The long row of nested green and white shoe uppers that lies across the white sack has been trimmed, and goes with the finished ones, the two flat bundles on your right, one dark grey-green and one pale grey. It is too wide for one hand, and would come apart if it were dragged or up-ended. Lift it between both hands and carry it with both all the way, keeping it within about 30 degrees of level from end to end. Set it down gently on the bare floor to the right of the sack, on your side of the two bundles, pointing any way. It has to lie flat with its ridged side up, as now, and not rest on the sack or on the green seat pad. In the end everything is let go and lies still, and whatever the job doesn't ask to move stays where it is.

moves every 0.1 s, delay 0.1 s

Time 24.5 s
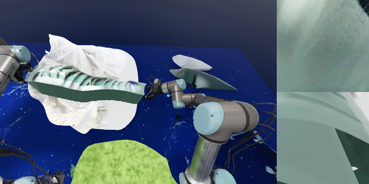C555 R524724405426564518530509595087 L334680396505600499497499400088

hold
hold
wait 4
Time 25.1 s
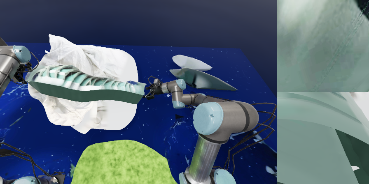C555 R524724405426564518530509595088 L334680395504600499496500400088

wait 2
R500499501 L500500500499500501460
L500500500499500501460
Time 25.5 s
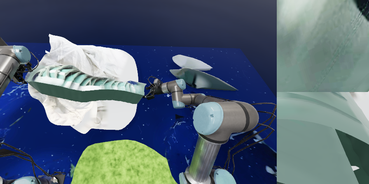C555 R524724405426564518530509595088 L335679395504600499496500400088

R499498501 L500500500499500501460
R498498500
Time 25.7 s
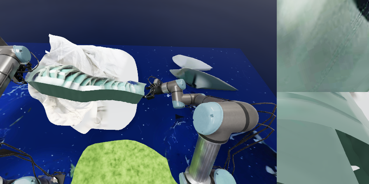C555 R524724406426564518530509595088 L335679395504600499496499400082

R496498500 L499500501500500500460
R494497500 L499501500500500500460
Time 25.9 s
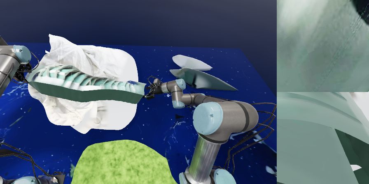C555 R524724406426564518531508595088 L335679395504600499496499400065

R492497500 L499501500500500500460
R491496500 L500501500500500499460
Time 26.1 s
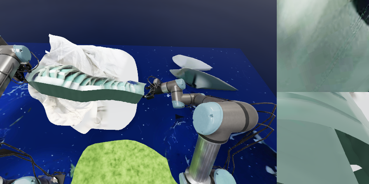C555 R523724406426565518531508595088 L334679395503600499496499400064

R492496499
R493496499 L501501500
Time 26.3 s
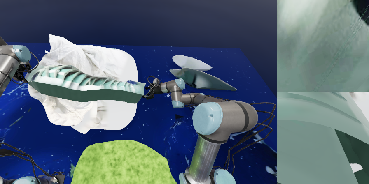C555 R523724406426565519531508595088 L334679395503600499496499400064

R493497499 L502502500
R493497498 L502502500
R493497498 L502502500
R494497498 L502502500
R494497498 L503502500
R494497498 L503502500
R494497498 L503502500
R494497498 L503502500
R494497498 L503502501
R494497498 L503502500
R494497498 L503502500
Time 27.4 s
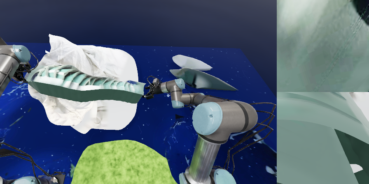C555 R523724406426565519531508595088 L334679395503600499496499400064

R494497498 L503502500
R494497499 L503502500
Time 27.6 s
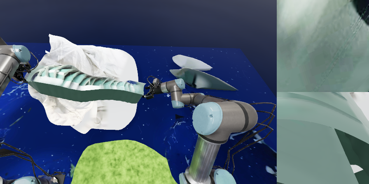C555 R523724406426565519531508595088 L334679395503600499496499400064

R494497499 L503502500
R495496498 L503502500
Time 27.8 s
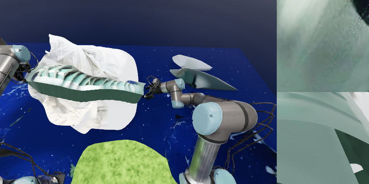C555 R523724406426565519531508595088 L334679395503600499496499400064

R494497498 L503502500
R494497499 L503502500
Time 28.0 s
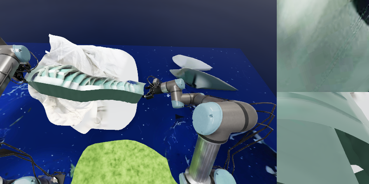C555 R523724406426565518531508595088 L334679395503600499496499400064

R494497499 L503502500
R495497499 L503502500
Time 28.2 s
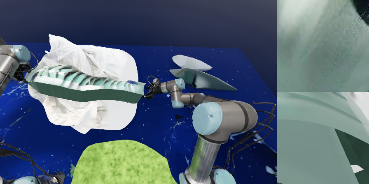C555 R522724406426565519531508595088 L334679395503600499496499400064

R495497498 L503502501
R495491498 L503500501
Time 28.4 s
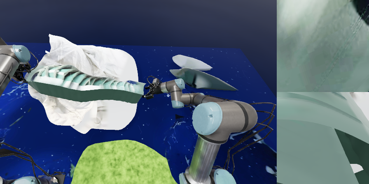C555 R522724406426565519531508595088 L334679395503600499497499400064

R496485498 L503497500
R497473498500499499500 L503492500500500497490
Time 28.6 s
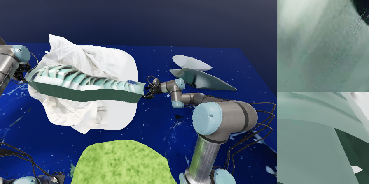C555 R522724406426565518531508595087 L334679395503600499497499400064

R499461498500499498500 L503487500500500496490
R504445498500499496500 L506481500500500494490
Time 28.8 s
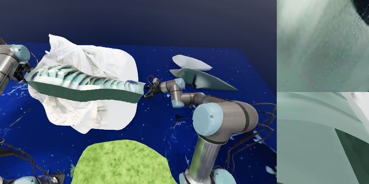C555 R522722406426565518531509595087 L333678395503600499497499400064

R509434498501499495500 L510477500500500493490
R518424496501499493500 L518476499500501491490
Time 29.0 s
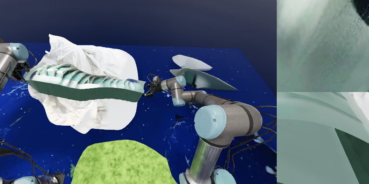C555 R523717406428567518531508595087 L333676395505600499497499400064

R525417495501499493500 L525476498500501490490
R534415493501499492500 L534480497500501489490
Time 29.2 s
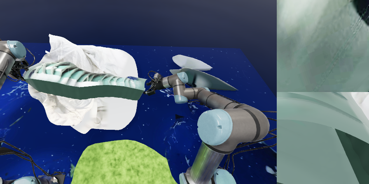C555 R525709406430569518531507595087 L334673395507600499497499400064

R540416492500500492500 L541484496500501489490
R542425491500500492500 L544488495500501490490
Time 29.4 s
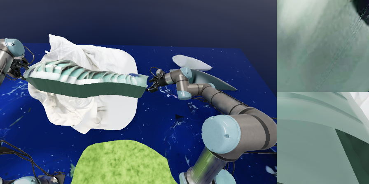C555 R529699406432571518531506595087 L337671395511599499497499400064

R542434491500500493500 L545490495500500491490
R536446492500500494500 L541493495500500492490
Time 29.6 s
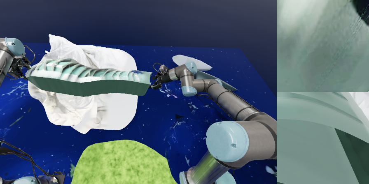C555 R534690405435574518532505595087 L341669394515599499496499400064

R531456492501499495500 L536496496500500493490
R521469494501499497500 L528497497500500495490
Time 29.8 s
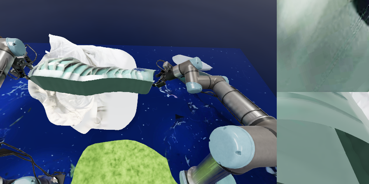C555 R539684404437576518532504595087 L346669394518598499496499400064

R513479495 L520498498500500496490
R506487497 L514498499501501497490
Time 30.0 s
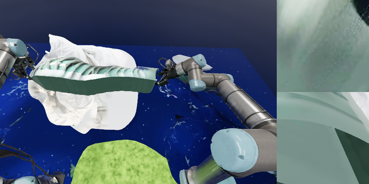C555 R542680404438577518532503595087 L349668393519598498497499400064

R502491497 L510498500
R500493498 L508498500
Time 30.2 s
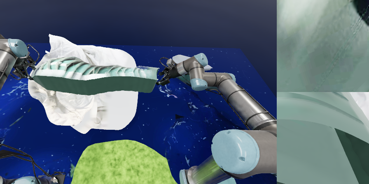C555 R543679404439577518532503595087 L350668393520598498497499400064

R499494498 L507498500
R498495498 L507498500
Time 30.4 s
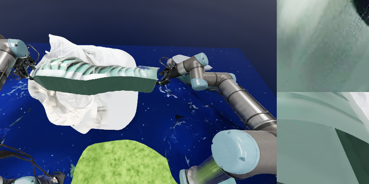C555 R544678404439577518531503595087 L350668393520598499496499400064

R498495498 L506498500
R498495498 L506498500
R498495498 L506498500
R498496498 L506498500
R498496498 L506498500
R498496498 L506498500
R498496498 L506498500
R498496498 L506498500
R506495497 L514500500
R513495496 L521501499
R527494494500500500500 L535503499
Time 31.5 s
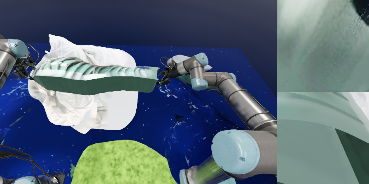C555 R544678404439577518531503595087 L350668393520598499496500400064

R538493492 L546504498500501497490
R553492490500500499500 L561506497500501496490
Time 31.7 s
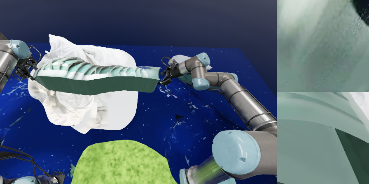C555 R547678404439577518532502595087 L353669393521598499496500400064

R565491488 L573507496500501496490
R581491486500500498500 L588509494500501495490
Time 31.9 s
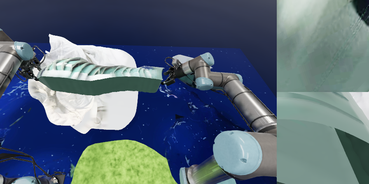C555 R553677403440578518532502595087 L359670393521598499496499400064

R592490485500501498500 L600511493500501495490
R601490483500501498500 L609512492500501495490
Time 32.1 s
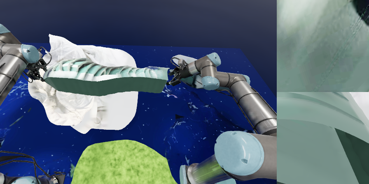C555 R563676402441578518532502595087 L369671393522597498496499400064

R606490482500501497500 L614513492500501495490
R609491482 L617514491500501495490
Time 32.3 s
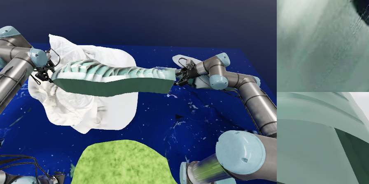C555 R575676401442579519533502595087 L381673392524597498495499400064

R610491482500501498500 L618514491500501495490
R610493482500501498500 L618514491500502495490
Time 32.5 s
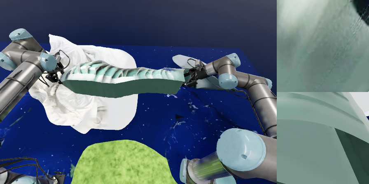C555 R588675399443580519533501594087 L394675392525597498495499400064

R610494482 L618514491500502496490
R610497482500501498500 L618514491501502496490
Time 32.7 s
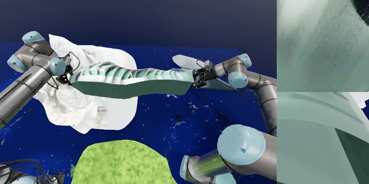C555 R602674398444581519533501594087 L408676391526596498495499400064

R610500482 L619515491500502496490
R610503482 L619516490500502497490
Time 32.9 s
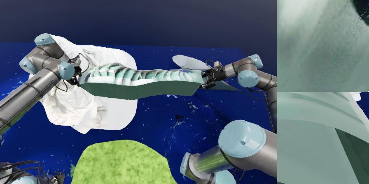C555 R616674396445581520534500594087 L422678391527596498494500400064

R610505482 L619516490500501497490
R610508483 L619516490
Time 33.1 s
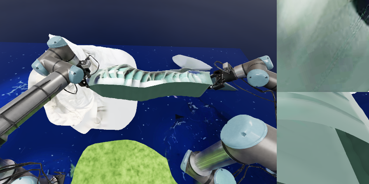C555 R629674395446582520534500594087 L435680390528596498494500400064

R610510483500501500500 L619514491
R610512483 L618514491500502498490
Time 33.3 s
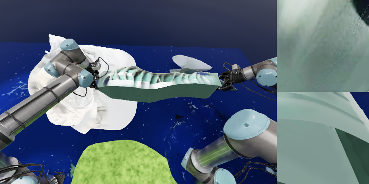C555 R643675394446582520534500594087 L449683389528596498493499400064

R610513483 L618514491
R609514482 L618514491
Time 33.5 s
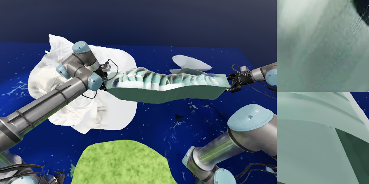C555 R657677392446582520535500594087 L463685389529596497493499400064

R609515482 L618514491
R609515483500501501500 L618514491
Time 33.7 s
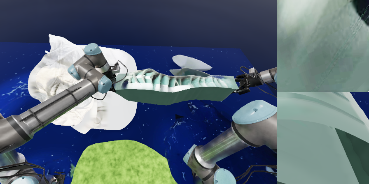C555 R670679391447582520535500594087 L476687388529596497493499400064

R609515483 L618515491
R609515483 L618515491501502498490
